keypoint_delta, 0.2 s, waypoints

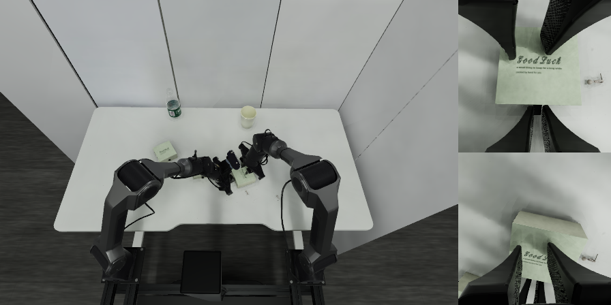R 91 890 467, -19 98 5, 52 15 -84, 26. L 30 918 433, 49 85 18, 36 -1 -93, 9. Camera 941, 2 85 52, 100 -3 0

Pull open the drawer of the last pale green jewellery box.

R500511496504501495499499502 L483501493498500503502500495
